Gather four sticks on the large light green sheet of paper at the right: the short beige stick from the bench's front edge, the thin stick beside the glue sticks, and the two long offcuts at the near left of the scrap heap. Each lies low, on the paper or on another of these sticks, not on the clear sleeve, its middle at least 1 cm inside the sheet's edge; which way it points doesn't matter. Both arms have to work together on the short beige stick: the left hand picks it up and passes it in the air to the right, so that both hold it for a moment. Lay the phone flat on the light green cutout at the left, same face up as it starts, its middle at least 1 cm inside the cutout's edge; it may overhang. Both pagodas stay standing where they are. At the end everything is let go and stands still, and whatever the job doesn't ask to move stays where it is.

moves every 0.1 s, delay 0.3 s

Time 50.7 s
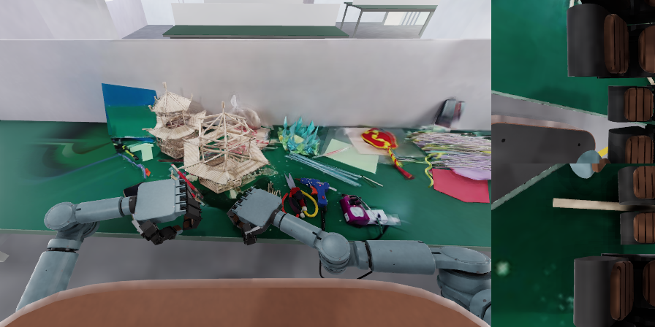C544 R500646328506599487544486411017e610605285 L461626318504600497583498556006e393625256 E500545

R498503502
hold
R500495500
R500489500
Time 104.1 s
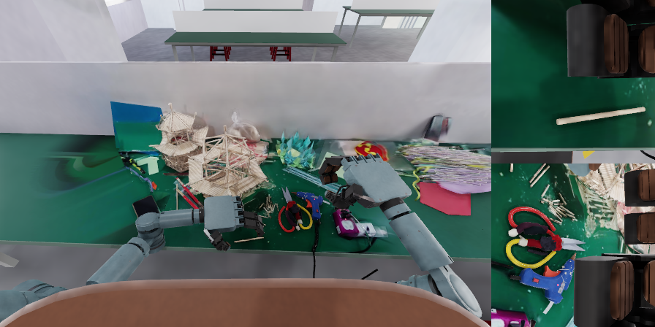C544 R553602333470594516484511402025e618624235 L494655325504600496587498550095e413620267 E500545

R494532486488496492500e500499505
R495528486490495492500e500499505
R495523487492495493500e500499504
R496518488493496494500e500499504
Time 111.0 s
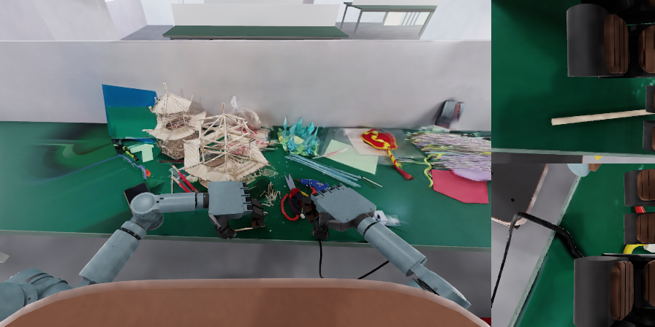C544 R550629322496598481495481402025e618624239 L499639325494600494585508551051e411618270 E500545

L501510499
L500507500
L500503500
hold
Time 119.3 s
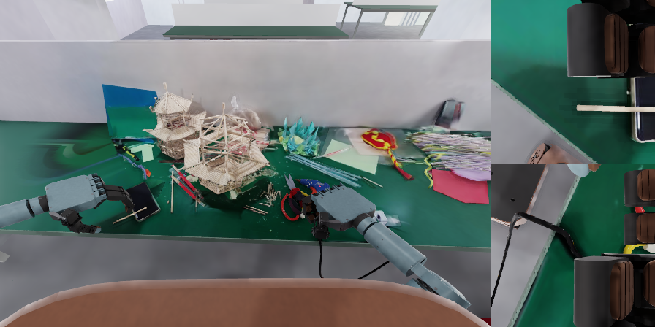C544 R550629322496598481495481402025e618624239 L398632329493599488547514587077e360615241 E500545

L503507507510475501485
L503508508511473502490
L503508508511473502485
L504507508511473500490
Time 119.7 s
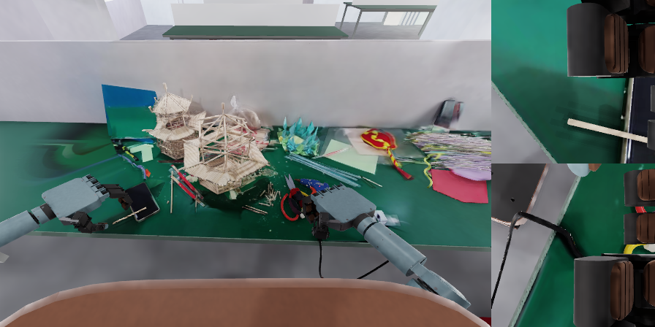C544 R550629322496598481495481402025e618624240 L398634333492600498522504598060e372622230 E500545

L505507508511474500487
L506508508511475499490e602489499
L507511506508481497489e593482512
L506514505506485496494e575478519
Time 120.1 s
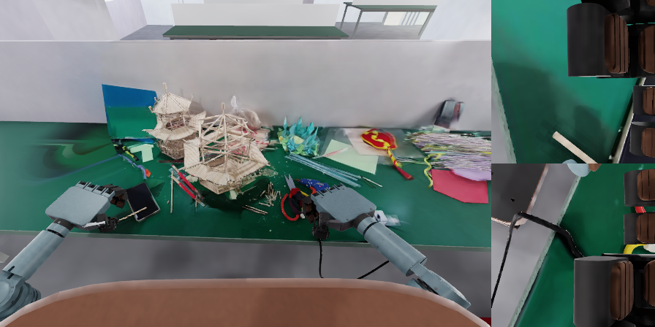C544 R550629322496598481495481402025e618624239 L398637337484598512482486597036e402627219 E500545

L504511503503492496500
L502509501501498497500
L500505500
hold
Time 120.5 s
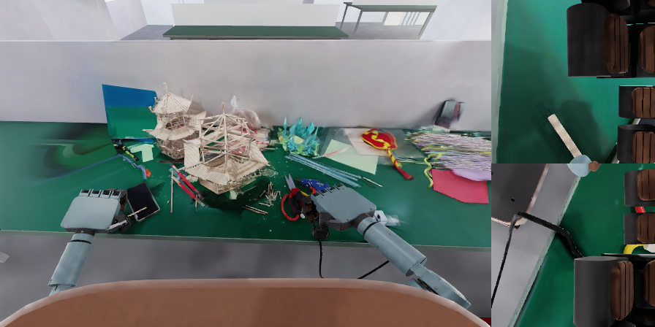C544 R550629322496598481495481402025e618624239 L400641339481596518459475588019e434621222 E500545

hold
hold
L500502500
L500503500
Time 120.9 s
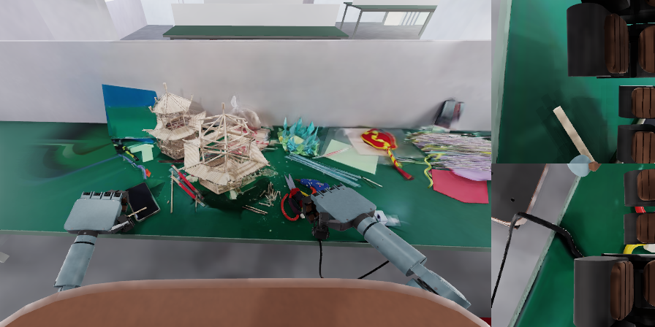C544 R550629322496598481495481402025e618624239 L400643340482597518458476587019e437620223 E500545

L500505500
L500508500499499500500
L500509501
L500508501e496502498
L500506500e494503496
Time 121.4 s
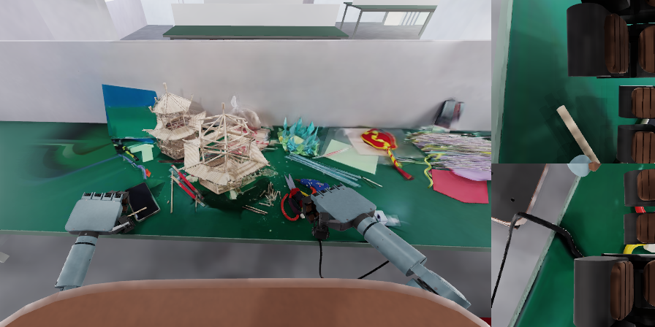C544 R550629322496598481495481402025e618624239 L400644340482597518458475587020e437620223 E500545

L501505500
L500503500500500500495
L500501500500499500495
hold
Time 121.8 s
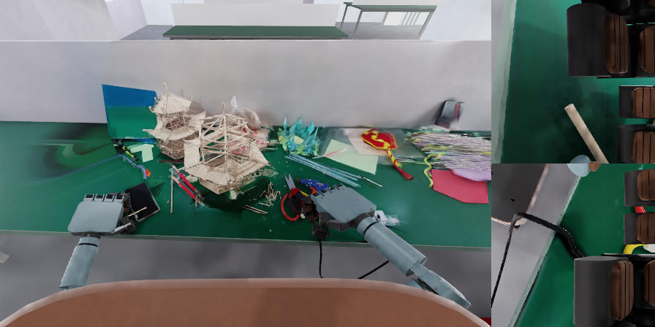C544 R550629322496598481495481402025e618624239 L400646340482597518457476587020e436620223 E500545

hold
hold
hold
hold
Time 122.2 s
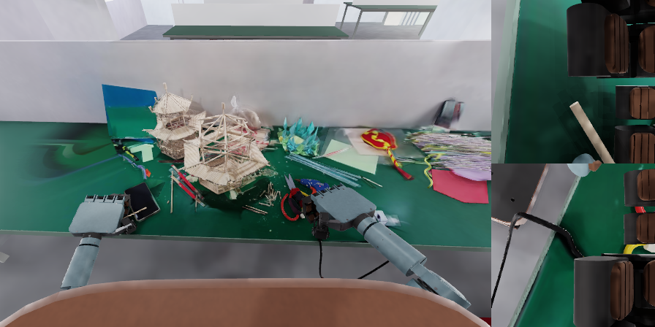C544 R550629322496598481495481402025e618624239 L400647340481597517456476587015e437620223 E500545

L500501500500500500495
L500501500500500500495
L500501500500500500495
L500500500500500500495
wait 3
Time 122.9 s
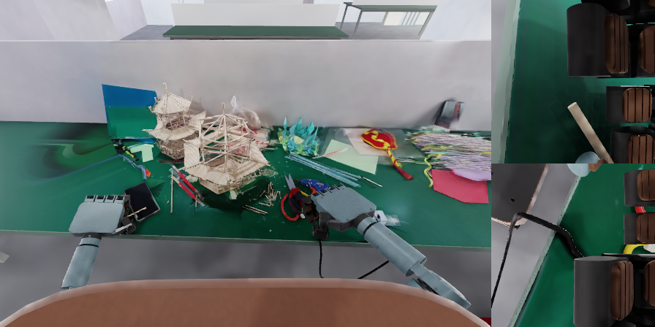C544 R550629322496598481495481402025e618624239 L400647340481597517456476587007e437620223 E500545

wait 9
L501498500
L501495501500501500500
L501491500
L500488500
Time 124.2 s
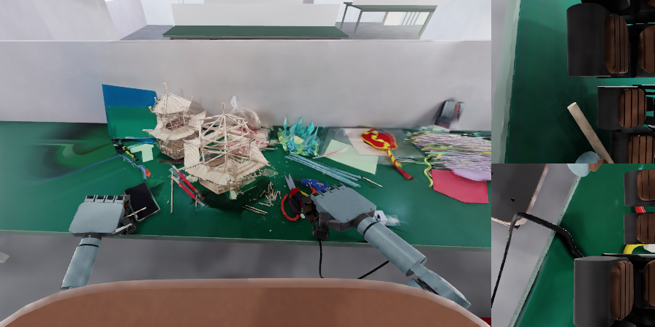C544 R550629322496598481495481402025e618624239 L400647340481597517456476587004e437620223 E500545

L500486500
L500486500e489504493
L499493500e491503495
hold
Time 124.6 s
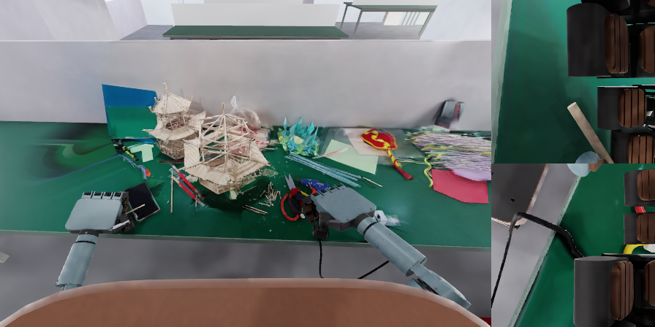C544 R550629322496598481495481402025e618624239 L400642340482597517457476587004e435621222 E500545

hold
hold
R492503500500502500500 L505497498
R485506501500504501500 L510494497
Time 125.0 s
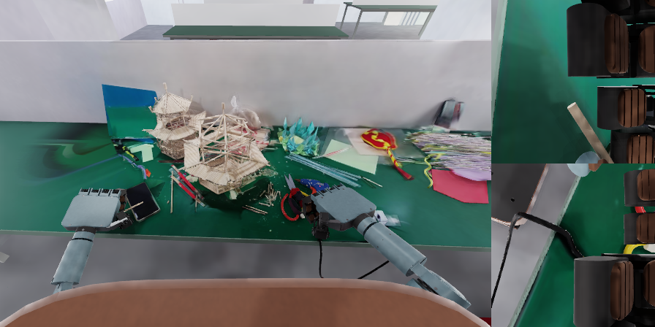C544 R550629322496598481495481402025e617624239 L400640340481597517457476587004e433621220 E500545

R470511501499507502500 L522494496502505500500
R458515502498509503500 L531493495503509501500
R451516502497510503500 L538497496504514501500
R450516503497511503500 L542500498505519501500
R450515503498511503500 L542502498505520501500e475509496
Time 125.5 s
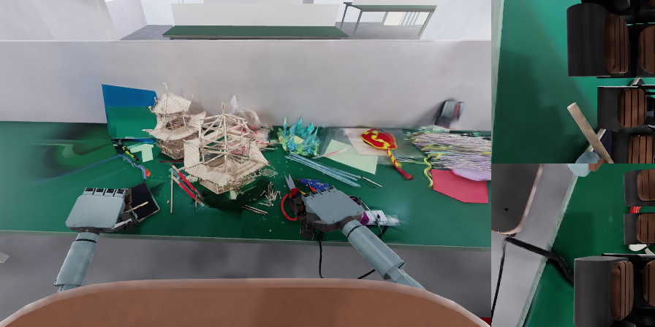C544 R542632323492598481487480403025e606626238 L407637339482596520461474589004e434620218 E500545

R454515502498510502500 L542501499505520501500
R466511501499507501500 L543501499506520501500
R478507501499505501500 L543501499506520502500
R490503501 L543501499505520501500
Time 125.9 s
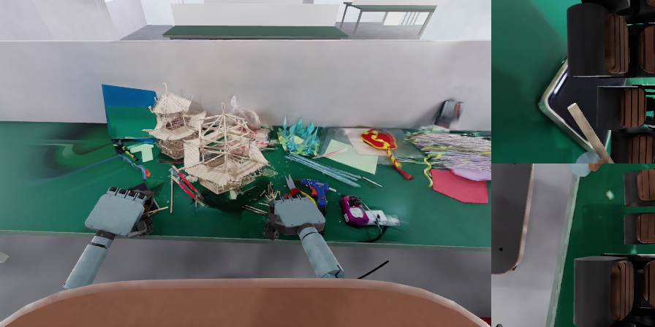C544 R521639324484596479472475407025e585625237 L425636338488594531486467593004e428622215 E500545

R497501500e502501508 L543501500506520501500
Re505502508 L543501500506520501500
L543501500506521501500
L543501500506520502500
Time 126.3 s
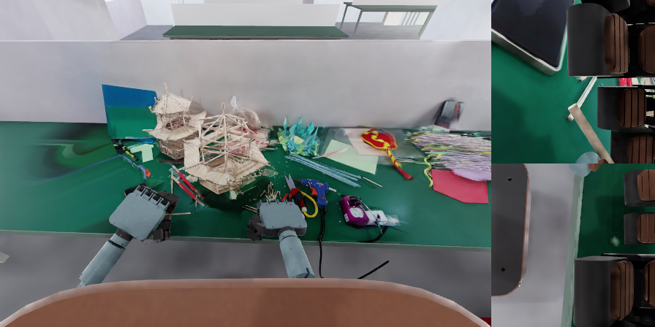C544 R513642324481596479466473410025e576623239 L444636337498591542515459590004e419625220 E500545

L543500500506519502500e496503533
L541501499505515501500
L538502500503511500500
Re505501507 L537503499501506500500
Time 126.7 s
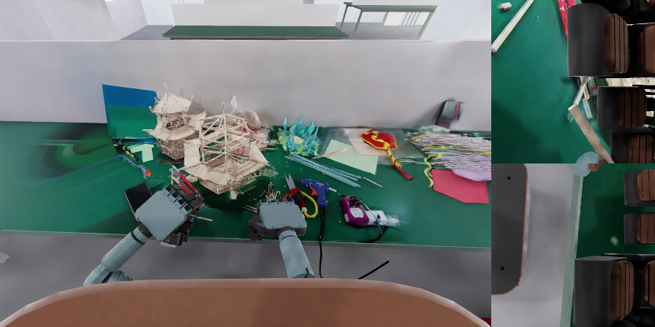C544 R513642324482596479466474410025e577623241 L460637337508587548538453579004e413628230 E500545

Re505501508 L535504500
L533505498
L531504498
L523503499
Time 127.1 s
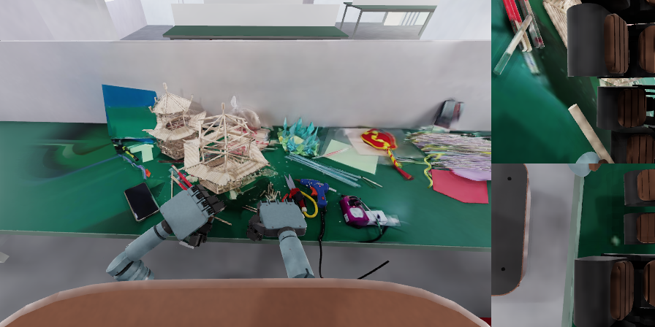C544 R513642324482596479466473410025e578623242 L478638337515585550552450569004e417627240 E500545

L516502499
L507501500
hold
hold
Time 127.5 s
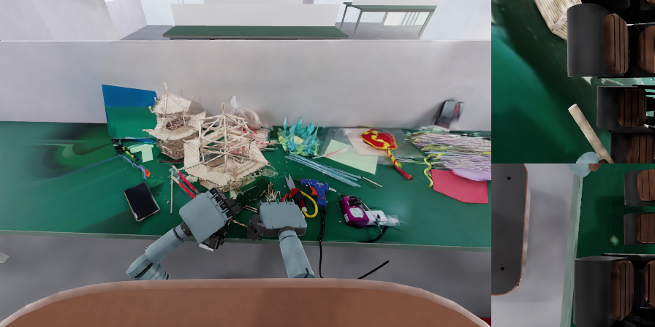C544 R513642324482596479466474410025e578623242 L489639336516585550552450569004e423625240 E500545

hold
R498501501
R496501502
R493501504
R489501506501499499500
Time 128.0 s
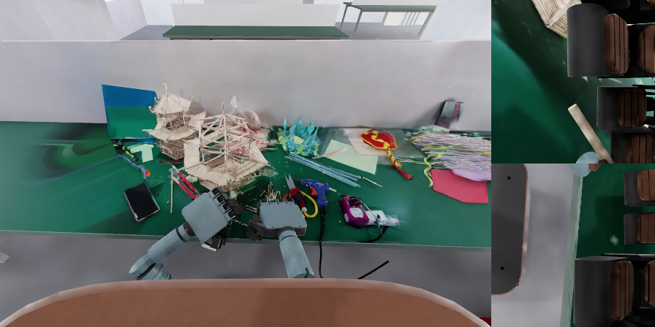C544 R513642324482596479466474410025e578623243 L491639336516585550552450569004e425625240 E500545

R487501507
R487501507
R487500506e494495516
R487500506e495495518
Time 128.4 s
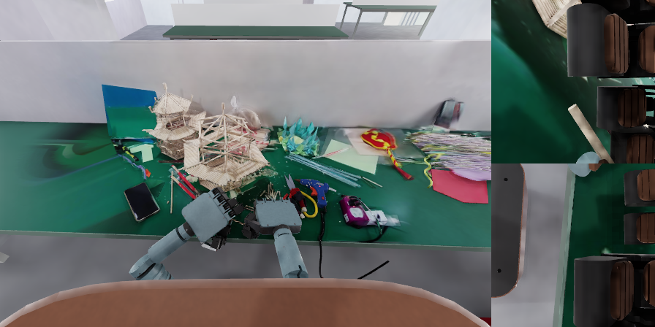C544 R510642326482596479466475409025e576622245 L491639336516585550552450569004e425625240 E500545

R491500505
R495500503
R498501501
hold
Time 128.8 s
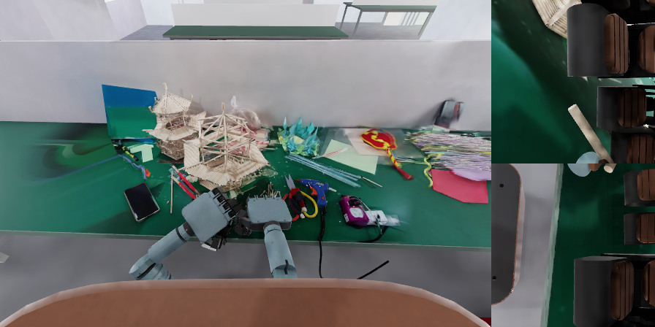C544 R505642328482596480467475409025e574621250 L491639336516585550552450569003e425625240 E500545

hold
hold
R500498500
R499496500499500501500
